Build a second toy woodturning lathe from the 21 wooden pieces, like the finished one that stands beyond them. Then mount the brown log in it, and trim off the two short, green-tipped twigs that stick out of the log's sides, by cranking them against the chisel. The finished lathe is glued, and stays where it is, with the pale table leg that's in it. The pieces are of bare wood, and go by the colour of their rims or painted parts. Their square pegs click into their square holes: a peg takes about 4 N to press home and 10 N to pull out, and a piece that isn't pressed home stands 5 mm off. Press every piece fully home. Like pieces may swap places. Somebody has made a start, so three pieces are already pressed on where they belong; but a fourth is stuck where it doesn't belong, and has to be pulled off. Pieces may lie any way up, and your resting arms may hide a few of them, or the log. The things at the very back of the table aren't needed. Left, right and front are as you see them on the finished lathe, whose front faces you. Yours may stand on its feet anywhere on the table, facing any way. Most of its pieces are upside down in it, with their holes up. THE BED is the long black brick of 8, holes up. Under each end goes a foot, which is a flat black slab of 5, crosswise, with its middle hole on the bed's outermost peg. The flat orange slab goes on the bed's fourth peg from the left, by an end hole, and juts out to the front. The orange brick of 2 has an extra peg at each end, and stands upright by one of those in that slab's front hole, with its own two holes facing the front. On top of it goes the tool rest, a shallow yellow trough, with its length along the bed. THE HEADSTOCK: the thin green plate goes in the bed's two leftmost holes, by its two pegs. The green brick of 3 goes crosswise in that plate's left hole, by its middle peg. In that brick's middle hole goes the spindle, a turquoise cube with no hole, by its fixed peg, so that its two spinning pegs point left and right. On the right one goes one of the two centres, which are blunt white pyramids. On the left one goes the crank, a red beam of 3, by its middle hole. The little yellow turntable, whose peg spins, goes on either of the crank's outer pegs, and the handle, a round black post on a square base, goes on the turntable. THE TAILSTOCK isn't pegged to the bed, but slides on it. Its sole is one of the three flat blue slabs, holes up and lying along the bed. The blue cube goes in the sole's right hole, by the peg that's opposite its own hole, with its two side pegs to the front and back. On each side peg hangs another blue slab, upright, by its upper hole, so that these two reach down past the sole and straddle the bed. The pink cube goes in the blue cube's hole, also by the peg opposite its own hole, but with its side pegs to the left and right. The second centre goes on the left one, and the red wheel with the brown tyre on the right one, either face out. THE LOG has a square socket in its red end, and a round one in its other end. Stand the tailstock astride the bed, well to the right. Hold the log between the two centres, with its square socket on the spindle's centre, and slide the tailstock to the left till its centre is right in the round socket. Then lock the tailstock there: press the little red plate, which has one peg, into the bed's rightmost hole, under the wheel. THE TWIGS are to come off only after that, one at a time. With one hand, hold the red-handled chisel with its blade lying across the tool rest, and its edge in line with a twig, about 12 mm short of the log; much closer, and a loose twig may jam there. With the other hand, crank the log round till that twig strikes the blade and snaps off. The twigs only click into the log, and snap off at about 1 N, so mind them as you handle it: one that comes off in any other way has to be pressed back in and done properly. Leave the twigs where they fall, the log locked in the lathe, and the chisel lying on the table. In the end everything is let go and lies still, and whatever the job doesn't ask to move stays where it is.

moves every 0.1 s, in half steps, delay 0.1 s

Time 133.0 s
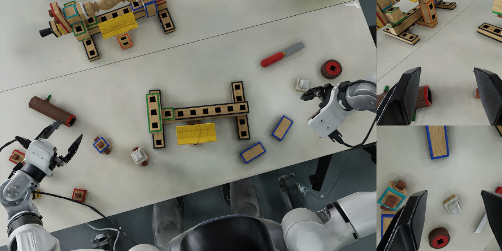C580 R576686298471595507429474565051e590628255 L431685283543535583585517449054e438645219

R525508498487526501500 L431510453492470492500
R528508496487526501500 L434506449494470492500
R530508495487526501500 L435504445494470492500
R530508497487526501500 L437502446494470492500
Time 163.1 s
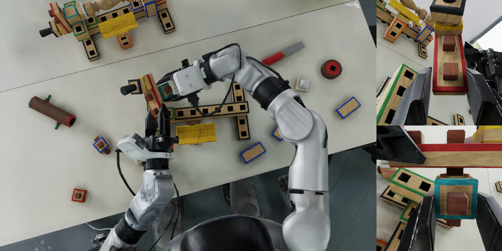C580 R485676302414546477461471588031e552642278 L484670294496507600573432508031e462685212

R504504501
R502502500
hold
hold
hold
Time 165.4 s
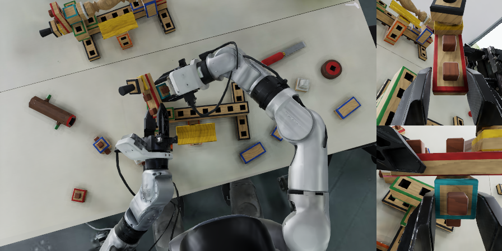C580 R484674302415546475460473588031e551641278 L483669294495506600573432508031e462685212

R498494500
R499496498
L502504500
L502504500
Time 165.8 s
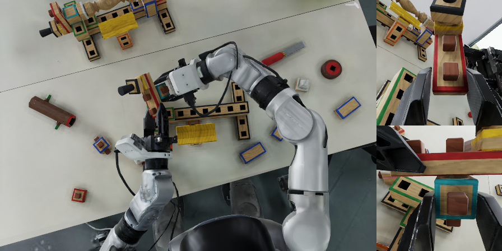C580 R484674302414546476460472588031e551641278 L483668294495505600572431507031e462685212

L502506500
L502506500
L502506500
R501504502 L502506500
R505508503 L502506500
R507508504 L502506500
R508512502 L502506500
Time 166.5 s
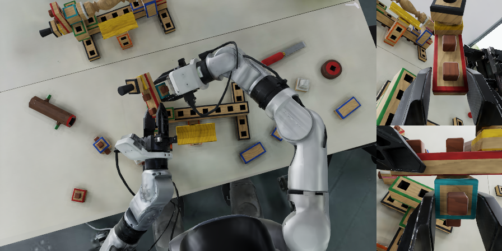C580 R484674302414545475460472587031e551641278 L483669294495505600573432507031e462685212

R511514507500500498490 L502504500
R509514506 L500504500
R509512504
R507512504
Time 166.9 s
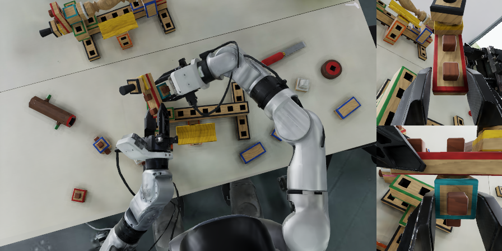C580 R484674302415545474459471586031e551642278 L484669294495506600573432507031e462685212

R507510504
R507510504
R507510504
R507510504
R505508503
R505506503
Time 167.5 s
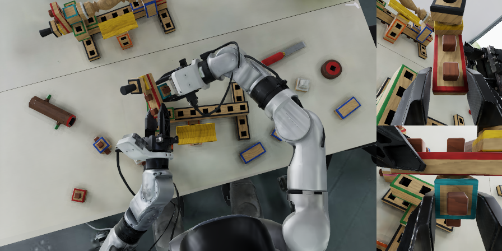C580 R484675302414545474459472587031e551643278 L484670294496507600573432508031e462685212

R503506503
R503504503
R503504503
R503504503
R501504502
R501504502
R501504502
R501502502
R501502502
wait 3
R500498500 L500500500
R500500500500500500521
R500500500500500500521
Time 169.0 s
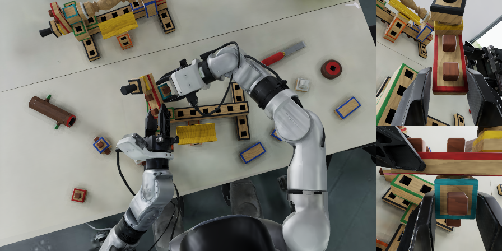C580 R484675302415545474459472587034e551643278 L484670294496507600573432508031e462685212

R500498500500500500516
R498498493
R498498493
R499498494
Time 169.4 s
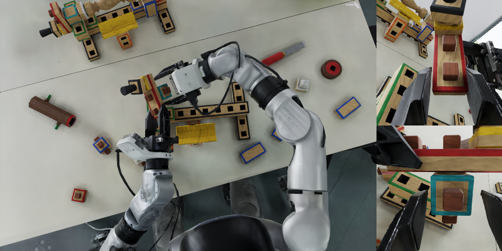C580 R485675302415546475460472587051e551643278 L484670294496507600573432508031e462685212

R499498496
R510492500
R521486507
R542476512
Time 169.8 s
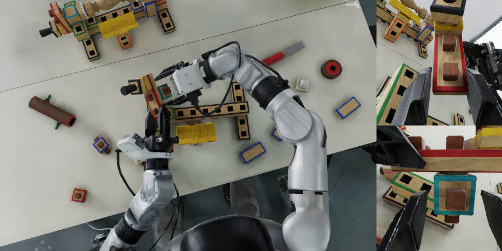C580 R487675303415546475459472587051e553642278 L484670294496507600573432508031e462685212

R556468515
R568472518511498498500
R570482517524496495500
R557496512524494493500
